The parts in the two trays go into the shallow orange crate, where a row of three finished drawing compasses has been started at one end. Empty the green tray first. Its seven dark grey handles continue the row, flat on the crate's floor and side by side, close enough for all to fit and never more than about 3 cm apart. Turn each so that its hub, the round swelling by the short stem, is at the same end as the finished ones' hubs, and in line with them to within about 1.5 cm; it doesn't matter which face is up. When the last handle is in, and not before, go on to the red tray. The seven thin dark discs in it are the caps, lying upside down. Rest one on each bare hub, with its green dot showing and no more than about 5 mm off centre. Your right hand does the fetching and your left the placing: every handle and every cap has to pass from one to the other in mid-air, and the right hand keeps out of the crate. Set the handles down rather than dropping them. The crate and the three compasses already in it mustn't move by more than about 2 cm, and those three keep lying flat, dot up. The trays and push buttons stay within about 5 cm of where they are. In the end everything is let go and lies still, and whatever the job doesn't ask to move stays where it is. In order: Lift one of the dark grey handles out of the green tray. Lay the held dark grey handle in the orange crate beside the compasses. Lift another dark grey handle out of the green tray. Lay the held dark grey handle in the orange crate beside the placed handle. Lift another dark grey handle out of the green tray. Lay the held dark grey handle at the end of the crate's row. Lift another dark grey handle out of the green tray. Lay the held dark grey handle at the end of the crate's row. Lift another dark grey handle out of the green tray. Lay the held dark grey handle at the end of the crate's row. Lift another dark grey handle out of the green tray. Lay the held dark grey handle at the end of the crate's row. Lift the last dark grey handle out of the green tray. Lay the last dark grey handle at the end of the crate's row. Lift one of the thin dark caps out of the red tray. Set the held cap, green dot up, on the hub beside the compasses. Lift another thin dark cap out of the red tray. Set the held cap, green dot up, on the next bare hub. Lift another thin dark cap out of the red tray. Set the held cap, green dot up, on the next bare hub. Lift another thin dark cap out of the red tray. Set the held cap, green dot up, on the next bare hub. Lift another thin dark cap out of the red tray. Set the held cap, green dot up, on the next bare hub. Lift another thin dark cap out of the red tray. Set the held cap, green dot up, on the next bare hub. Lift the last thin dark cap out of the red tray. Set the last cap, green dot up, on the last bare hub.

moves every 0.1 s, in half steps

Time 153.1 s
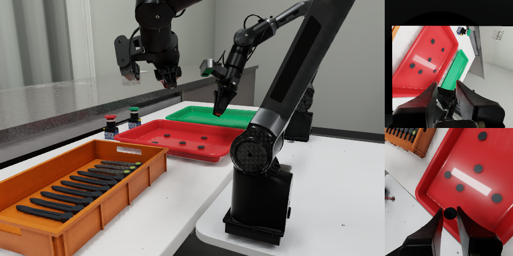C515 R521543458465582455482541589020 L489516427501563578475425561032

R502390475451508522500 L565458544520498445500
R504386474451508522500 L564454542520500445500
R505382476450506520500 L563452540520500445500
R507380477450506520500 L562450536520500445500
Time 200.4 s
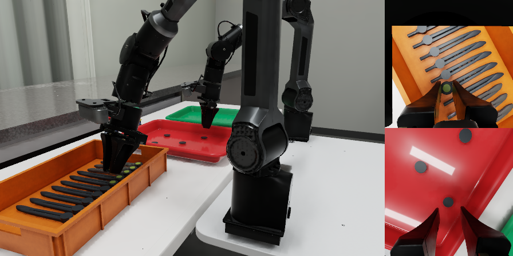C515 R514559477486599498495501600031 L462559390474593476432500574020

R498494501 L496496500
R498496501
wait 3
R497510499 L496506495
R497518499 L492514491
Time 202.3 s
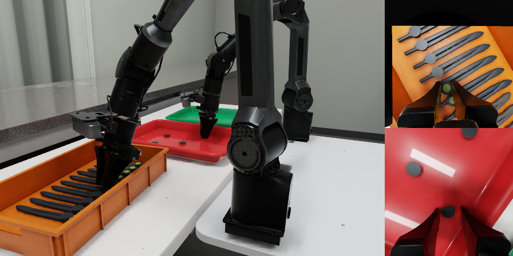C515 R513568477484599498496502600031 L458565388471593477435499576020

R504516498 L501512493
R505512498 L501510493
R505510498 L501508493
R505510498 L503508492
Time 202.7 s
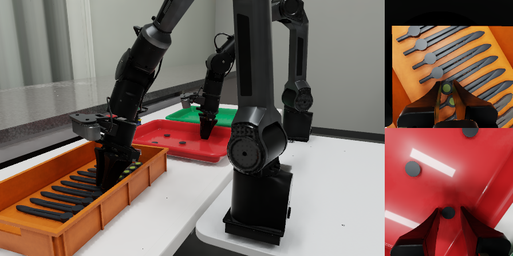C515 R513568477484599498496501600031 L458566387472593477434499575020

R504508498 L502506495
R504508498 L503504497
R504508498501500497483 L502502499501498497514
R504508498501500497483 L500500500501500497506
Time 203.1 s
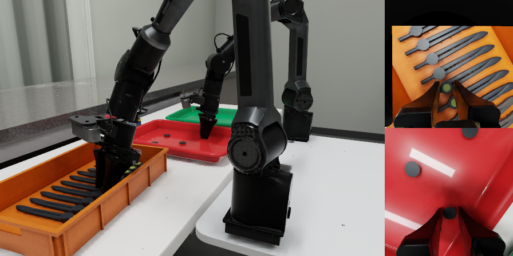C515 R513568477484599498496501600021 L459567386473593476433499574027

R504508498501500497491
R504506498501500497495
R504506498501500497495
R504506498499500498495
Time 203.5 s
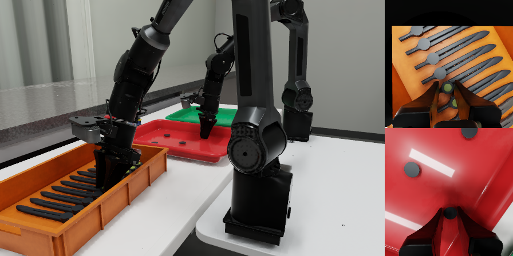C515 R512568477484599499496501600020 L459567386473593476433500575026

R504506498499500498505
R504506498
R504506498
R504506498
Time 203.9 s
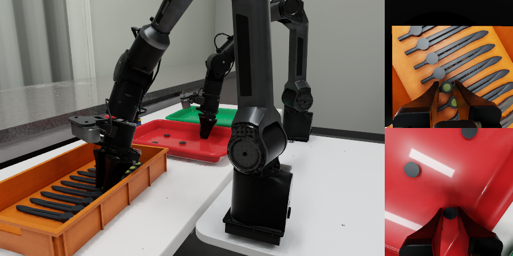C515 R512568477484599499496501600020 L459567387473593477433500575026

R504506498
R504506498
R504506498
R504506498
R504506498
R504506498
R504506498
R504506498
R504506498
R504506498
R504492498 L500486500
R504476498496502500500 L502472499
R498464496489508505500 L502448499502498499500
R492452492481514513500 L501430502
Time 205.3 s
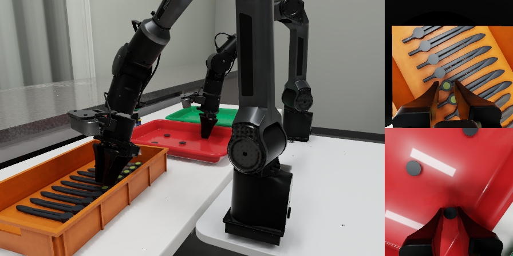C515 R513567476484599497498503600020 L459562387474594476433500574026

R482434495476518524500 L510420513515496495500
R475426498470520531500 L519420524526494491500
R469420503471520539500 L531426536536496487500
R464420507474518544500 L538434547538498483500
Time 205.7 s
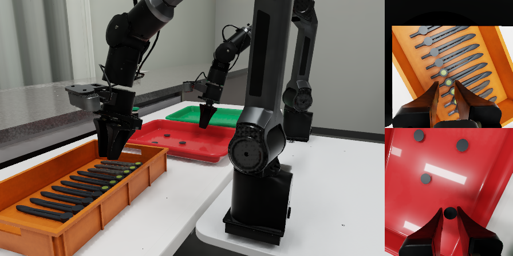C515 R511559476471594485508518598020 L462550390480597488430495571026

R465426520482510549500 L544440555538500483500
R463432529491504554500 L545444559541500484500
R464436533504496555500 L547448562541500484506
R466436532513490555500 L549450566541500484506
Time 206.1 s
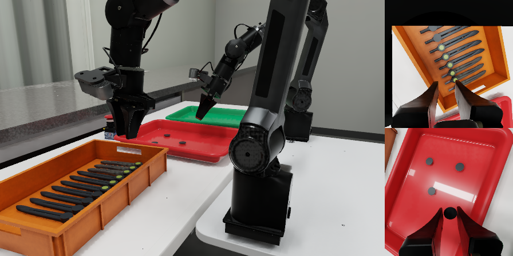C515 R508552479450584481503524597020 L470541398491599507429489570030

R467416519514488553500 L548454564541498484500
R466398508512486552500 L545456563541498484500
R470406502505492541500 L533466551533498490500
R475406493501490537500 L530468548531498491500
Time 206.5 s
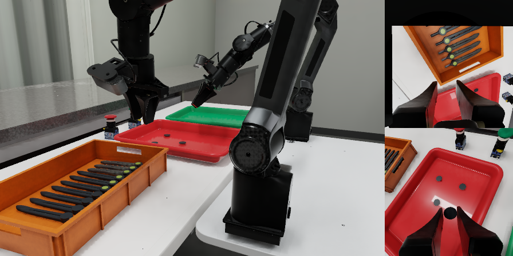C515 R505542479435573479490519598020 L477535405499597524428483567031

R480400485497490534500 L529470546528496490500
R483390477496488535500 L535470550531496486500
R485410480494490527500 L526478539524496490500
R490410472491486524500 L527478541526496489500
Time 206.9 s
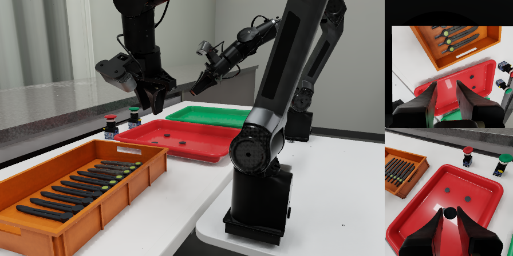C515 R504532476428564474481518597020 L481531410504594534427479565031

R496406460488482523500 L530476544527496488500
R501392452485478526500 L537470549530496485500
R506390445477476523500 L541464554534496483500
R515394439471474519500 L545460557537494479500
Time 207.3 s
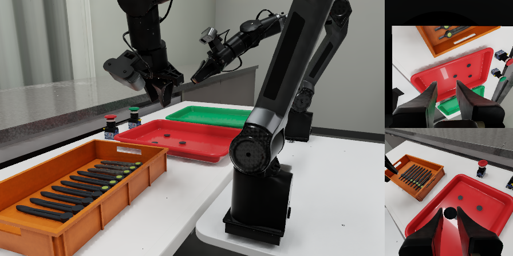C515 R505521469427556461468523592020 L486527415508589545426475562031

R513408446473478514500 L539464553534494483500
R518412446465482509500 L542458556537494479500
R522412446458482503500 L547452562542496477500
R525414448450486500500 L554444568546496475500
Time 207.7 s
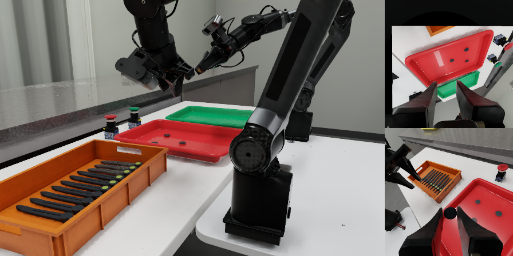C515 R509514462431549447460536584020 L492522421514580559424471558031

R526414449444488496500 L555438570547496473500
R524416455442490493500 L555432570549496472500
R523416457440492492500 L554430568548496470500
R520416461441492491500 L554426564550496469500
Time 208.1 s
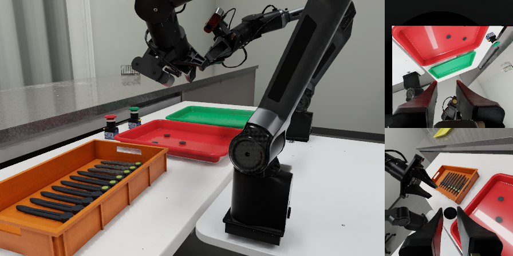C515 R512508456436540434462558572020 L500515429522565573421468552031

R519416463440494492500 L553422562550496469500
R519416463441492489500 L550418559550496469500
R518418466442492488500 L544418555548496470500
R516430471454492494500 L527434543537494475500
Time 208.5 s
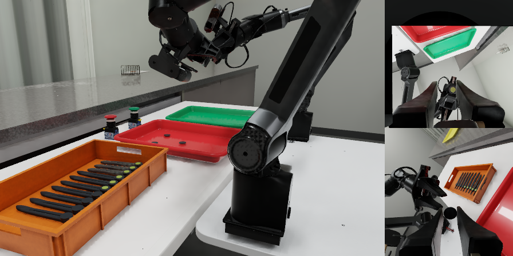C515 R514502453439530426469577556020 L508506436529547584419466547031

R513434475458492494500 L521438537534494474500
R511438475460492494500 L519442533533494475500
R513440475460492494500 L518442531533494475500
R511444475464492494500 L515446528529494476500
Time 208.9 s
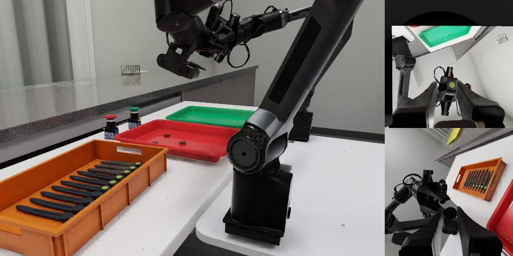C515 R515498451440524423474585546020 L512501439531536588417466543031

R511448475467490495500 L510448524525494478500
R511450475470488496500 L507452521523494479500
R511452475471488498500 L506454519523496479500
R509450476473490499500 L506456519521496478500
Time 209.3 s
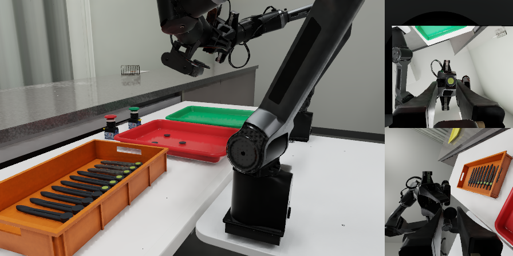C515 R515497449442521421479589540020 L513498441532529590416465541031

R509450476473490499500 L506456519521496478500
R509450476473490499500 L508456518521496478500
R508450479476490500500 L503462516519494479500
R507452482477490503500 L499466513516494482500
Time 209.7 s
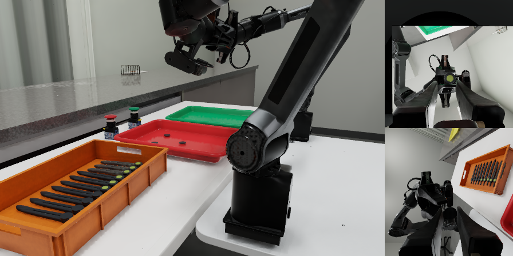C515 R515497448443520420483592536020 L515496442533524591415466540031

R508452483481490506500 L496468511514496483500
R509450485482490508500 L498470510512496484500
R509450485482490508500 L498470510512496484500
R509450485482490508500 L498470510512496484500
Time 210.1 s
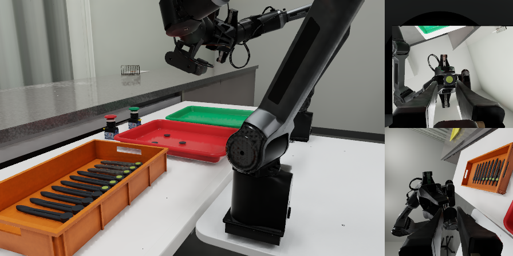C515 R515495447444518419482593532020 L515495442533523592414466539031

R508458488486492508500 L497472508511496484500
R506472493492496506500 L496478506510498487500
R503484497495498504500 L498486505507498490500
R502492499 L499492503504500494500
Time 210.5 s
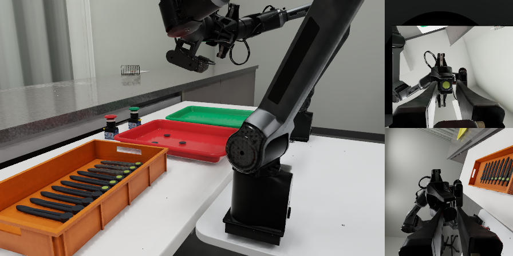C515 R516491446446512417479594527020 L514492443532517593412469536031

hold
hold
hold
hold
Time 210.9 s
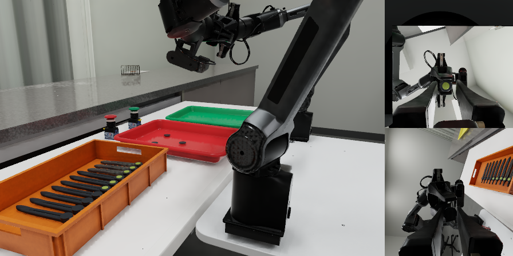C515 R516491446446512417479594527020 L514492443533517593412470536031

hold
L501498502
L502498505
L504498509
L503496512
L501496513
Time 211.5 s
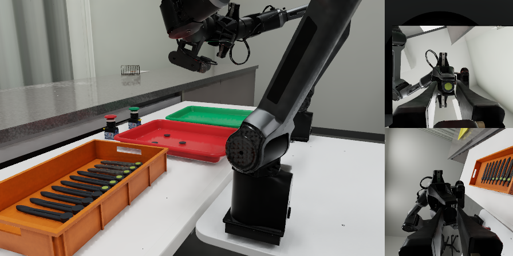C515 R516491446446512417479594527020 L516493444534517593412470537031

L499494512
L499494512
L498494510
L498494510
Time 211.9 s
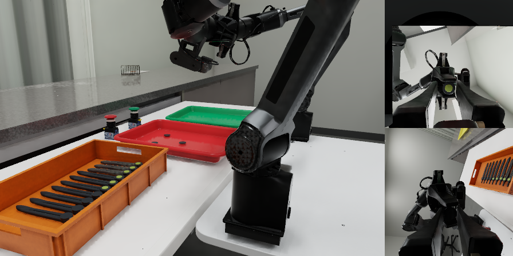C515 R516491446446512417479594527020 L516493445534517593412471537031

L497492508
L496492506
L495494504
L495494504
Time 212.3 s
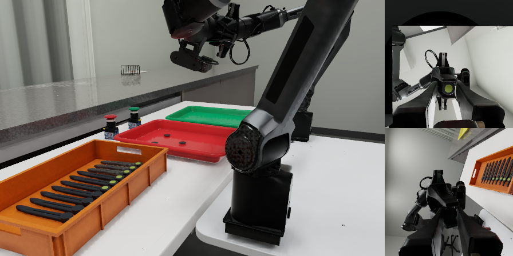C515 R516491446446512417479594527020 L516492446534517593412471537031

L495494504
L496494502
hold
L500498500500498500483
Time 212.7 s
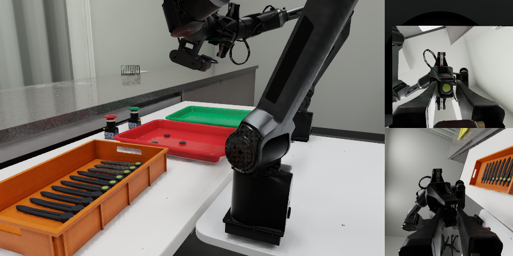C515 R516491446446512417479594527020 L516492446533517593412470536027

L500500500500498500483
L500500500500500500491
L500500500500500500495
L499498498500500500495
L499498498500500500495
L500498500500500500505
L500498500
L500498500
L500500500
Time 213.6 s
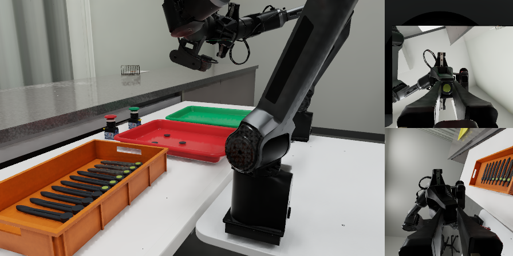C515 R516491446446512417479594527020 L516492446533517593412470536020

R500500500500500500514 L500500500
R500500500500500500512
R500500500500500500506
hold
